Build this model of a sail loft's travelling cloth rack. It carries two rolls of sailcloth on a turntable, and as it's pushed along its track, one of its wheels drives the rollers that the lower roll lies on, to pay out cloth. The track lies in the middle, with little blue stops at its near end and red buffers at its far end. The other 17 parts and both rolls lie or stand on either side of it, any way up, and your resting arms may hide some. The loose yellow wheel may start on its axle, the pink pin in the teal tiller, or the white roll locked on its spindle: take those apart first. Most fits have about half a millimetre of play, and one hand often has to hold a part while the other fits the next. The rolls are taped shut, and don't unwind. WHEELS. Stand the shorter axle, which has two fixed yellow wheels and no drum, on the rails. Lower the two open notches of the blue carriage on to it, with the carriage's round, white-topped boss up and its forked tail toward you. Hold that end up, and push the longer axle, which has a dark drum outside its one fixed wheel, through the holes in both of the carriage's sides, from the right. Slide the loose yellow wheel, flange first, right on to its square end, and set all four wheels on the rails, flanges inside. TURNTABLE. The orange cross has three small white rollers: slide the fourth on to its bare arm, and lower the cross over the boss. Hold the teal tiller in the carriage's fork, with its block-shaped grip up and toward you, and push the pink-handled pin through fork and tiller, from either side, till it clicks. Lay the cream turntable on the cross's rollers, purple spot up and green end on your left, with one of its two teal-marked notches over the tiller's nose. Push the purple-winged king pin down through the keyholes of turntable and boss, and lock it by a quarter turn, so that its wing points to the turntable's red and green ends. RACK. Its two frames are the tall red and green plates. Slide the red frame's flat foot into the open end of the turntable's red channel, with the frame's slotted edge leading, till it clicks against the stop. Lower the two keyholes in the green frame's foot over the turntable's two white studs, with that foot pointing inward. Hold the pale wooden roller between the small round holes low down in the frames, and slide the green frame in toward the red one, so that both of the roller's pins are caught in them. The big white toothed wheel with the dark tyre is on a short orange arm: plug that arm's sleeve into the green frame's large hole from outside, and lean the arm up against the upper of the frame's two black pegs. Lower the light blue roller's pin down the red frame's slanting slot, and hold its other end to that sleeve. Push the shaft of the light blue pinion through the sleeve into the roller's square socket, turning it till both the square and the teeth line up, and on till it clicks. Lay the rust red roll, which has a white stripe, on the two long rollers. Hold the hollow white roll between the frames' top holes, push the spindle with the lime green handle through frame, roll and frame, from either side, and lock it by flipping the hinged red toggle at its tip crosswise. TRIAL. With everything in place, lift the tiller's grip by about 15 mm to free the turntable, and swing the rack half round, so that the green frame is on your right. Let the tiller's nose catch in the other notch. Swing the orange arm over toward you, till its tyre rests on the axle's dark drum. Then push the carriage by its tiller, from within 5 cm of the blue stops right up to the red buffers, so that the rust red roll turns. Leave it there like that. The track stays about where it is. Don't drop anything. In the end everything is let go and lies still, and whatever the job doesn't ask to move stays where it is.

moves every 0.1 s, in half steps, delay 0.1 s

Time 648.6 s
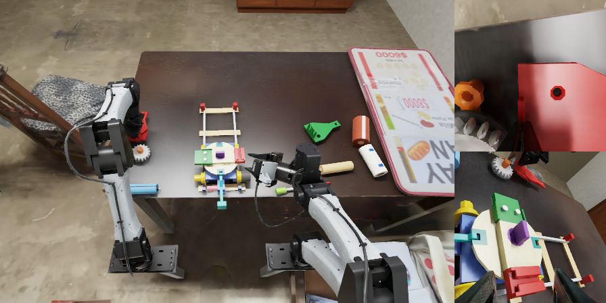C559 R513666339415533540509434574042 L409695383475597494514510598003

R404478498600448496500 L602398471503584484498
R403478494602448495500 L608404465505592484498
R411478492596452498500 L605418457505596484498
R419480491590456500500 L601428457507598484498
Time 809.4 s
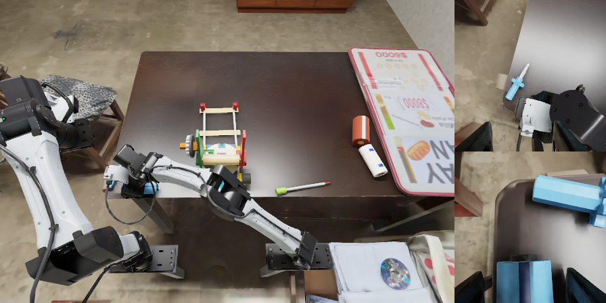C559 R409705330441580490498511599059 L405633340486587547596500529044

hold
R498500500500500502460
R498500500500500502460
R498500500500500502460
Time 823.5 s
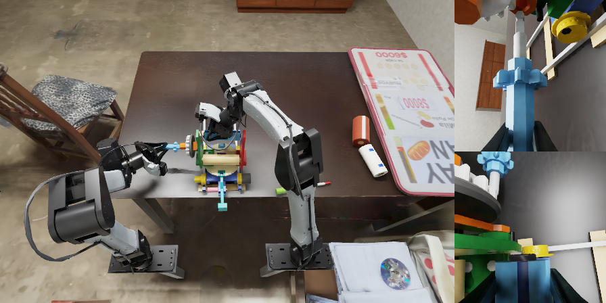C559 R484672368441580489502515599036 L449680363573524564503592462017

R501510488492498503490
R501512486488498503490
R499514486486498503490
R497516484484500503490
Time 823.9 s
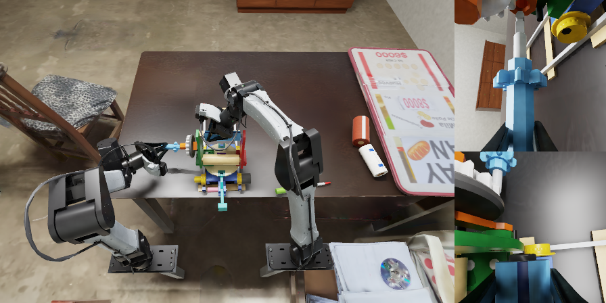C559 R485672367442581488501516599036 L449680363573524564503592462017

R495518484482500503490
R491518485480500503490
R489520483480500503490
R491518485480500505490
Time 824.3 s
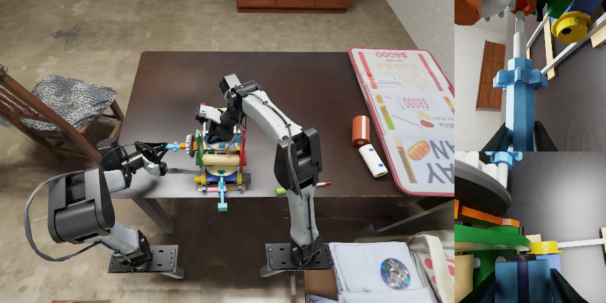C559 R485674366443581484501521598036 L449680363573524564503592462017

R491510489482502505490
R493510486480502507490
R493512484478502505490
R491514485478502505490
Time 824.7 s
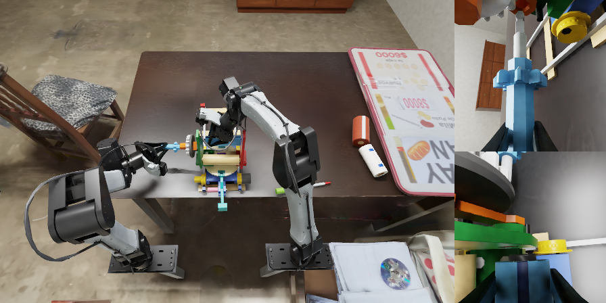C559 R485676365443580481501524597036 L449680363573524564503592462017

R491518481474502506490
R493522478472502506490
R492526476468502506490
R492530472466502504490
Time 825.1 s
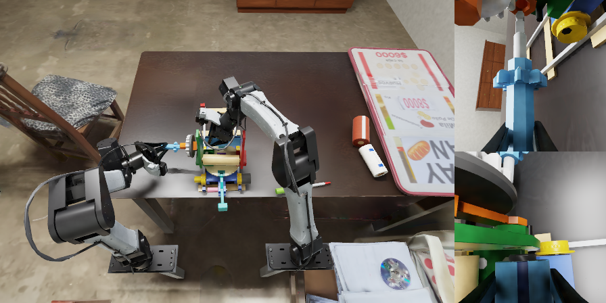C559 R485675364443579479501527596036 L449680363573524564503592462017

R494534470466502504490
R494534470468502504490
R494534472470502504490
R494536472470502502490
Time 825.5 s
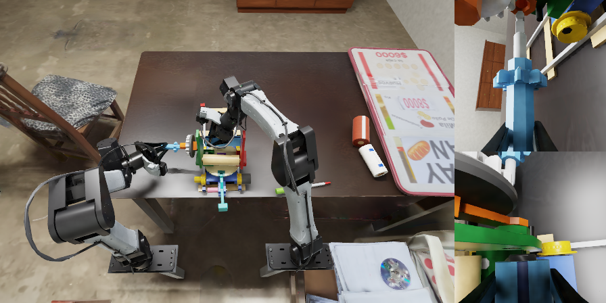C559 R485675364442578477501529596036 L449680363573524564503592462017

R494536474472502502490
R494536476472502502490
R494536476472502502490
R494532476474502502490
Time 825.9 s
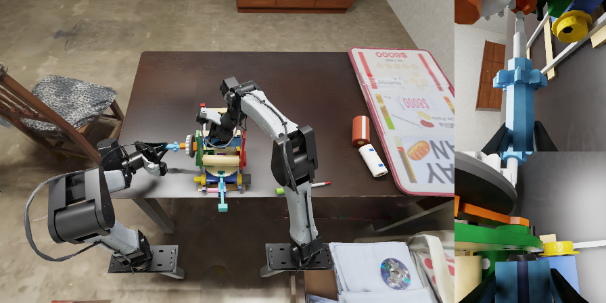C559 R485676364442577475501532595036 L449680363573524564503592462017

R495526478478502501490
R495522480480502501490
R495520482482502501490
R497518482484502501490
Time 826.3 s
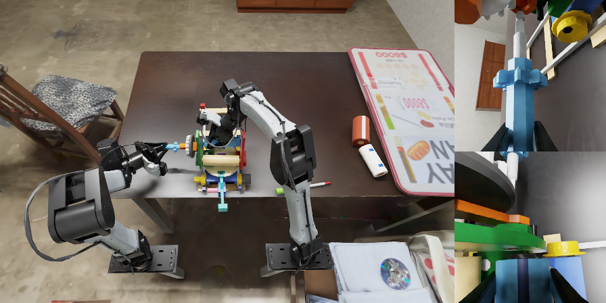C559 R484678363441576472501535594036 L449680363573524564503592462017

R497514484486500501490
R497512484488500501490
R497510486488500499490
R497508488492500501490
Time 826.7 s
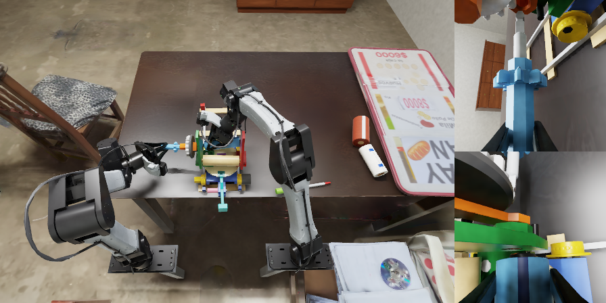C559 R484679362441575470501538593036 L449680363573524563503592462017

R497504490494500500490
R500498494
R502494504506500498490
R504494504506500496490
